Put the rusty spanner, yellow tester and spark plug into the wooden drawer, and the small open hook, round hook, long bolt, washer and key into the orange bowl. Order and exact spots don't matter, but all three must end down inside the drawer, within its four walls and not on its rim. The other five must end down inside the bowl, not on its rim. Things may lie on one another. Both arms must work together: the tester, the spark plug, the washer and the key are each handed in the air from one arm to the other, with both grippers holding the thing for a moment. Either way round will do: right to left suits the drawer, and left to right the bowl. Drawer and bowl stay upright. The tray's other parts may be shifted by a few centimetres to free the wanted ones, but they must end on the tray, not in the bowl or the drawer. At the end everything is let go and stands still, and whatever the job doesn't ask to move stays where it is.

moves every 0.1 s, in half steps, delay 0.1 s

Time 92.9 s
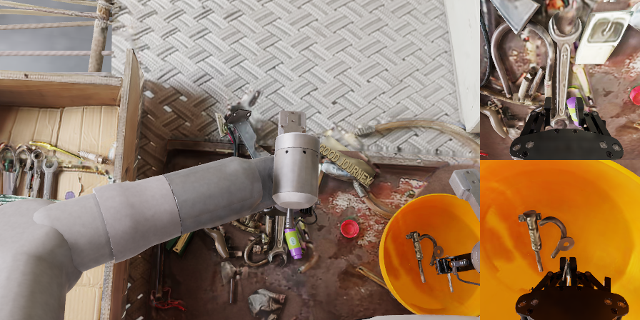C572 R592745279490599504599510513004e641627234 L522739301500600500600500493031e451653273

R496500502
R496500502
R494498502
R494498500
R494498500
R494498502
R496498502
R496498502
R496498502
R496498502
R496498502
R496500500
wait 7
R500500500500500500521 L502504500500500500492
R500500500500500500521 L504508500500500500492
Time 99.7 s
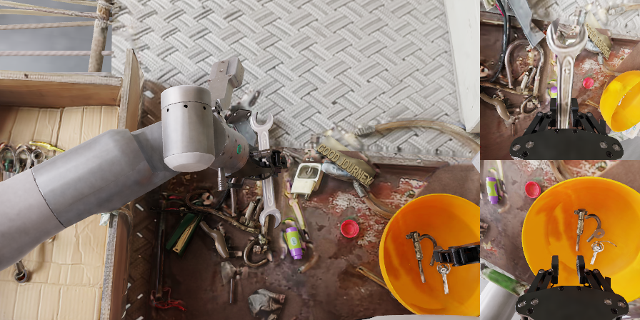C572 R582719281464593509591533524023e646613223 L514709313540591509591459507017e421646265

R466490506504486498500 L463464516503486484490
R458496502504480496500 L453460520503482482490
R460496504502482498500 L455470518503484488490e466504456
R464498504502484496500 L451476518504482490490e472508453
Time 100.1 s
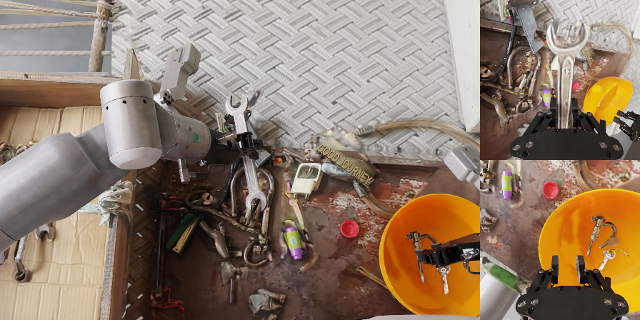C572 R575717281465593506588531535023e645616227 L506701317550585516584448515017e411644257

R458500504504482494500 L445478515503478488490
R458500502504482496500 L445484517504478492490
R460500502504482496500 L445490513502480496490
R462502502502482494500 L437490513502476496490e476500451
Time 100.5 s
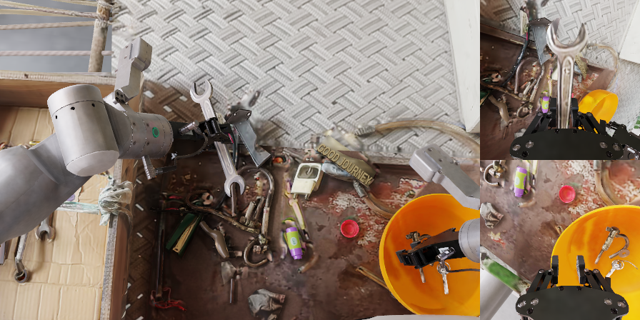C572 R568717281468595504584527546023e643621233 L496697321552581526577442525017e405643248

R460502500502482496500 L433492517502476496490e480504449
R460502502502482496500 L432500511502474496490
R462504502504482494500 L431500513502474498490
R458502502504482494500 L426500511500474500490
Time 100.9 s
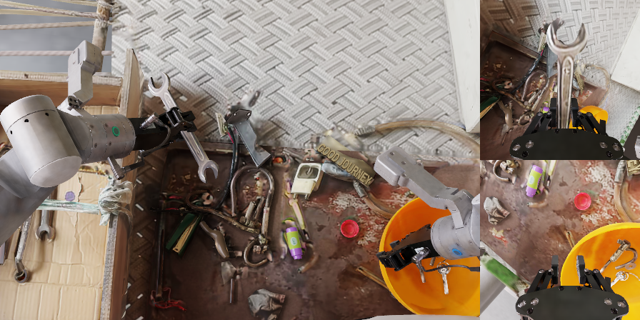C572 R561718281471596501579524556023e640625238 L484695324550579535571439536017e401642240

R460504500502482494500 L427498513502474498490e486496457
R460506500502482496500 L427500513502474498490e490502454
R462508502502482494500 L428504511500472498490
R464508502504482494500 L430502511500474498490
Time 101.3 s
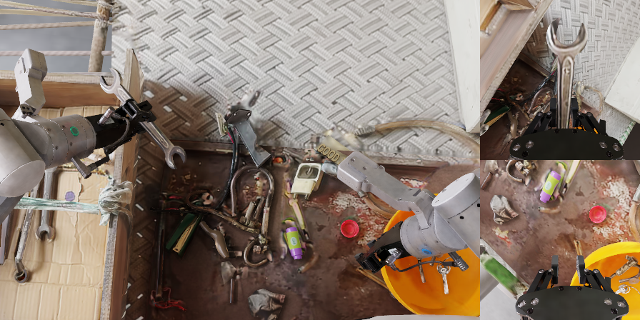C572 R552719281475597500571519568023e634630247 L467695328542578546561438550017e397640231

R460508502502482496500e468500552 L429498513502474498490
R464510502502482494500e467494556 L427500515502474500490e498506464
R466508506504480492500 L427500513502474500490e504518464
R464510504504480494500 L430504511502472496490
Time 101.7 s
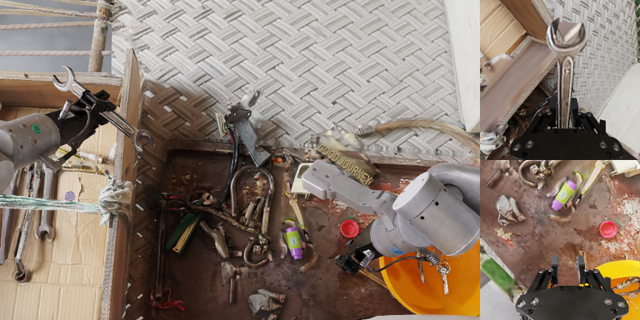C572 R544721281479598498563515577023e628632256 L453694332533577555550436559017e395637225

R464512502504482494500 L428504511500472498490
R464516500502482494500e454488554 L427504513500474498490e511522477
R462518500502480494500e449478560 L429504515500474498490e519540477
R470514507504482492500 L440508511500476496490
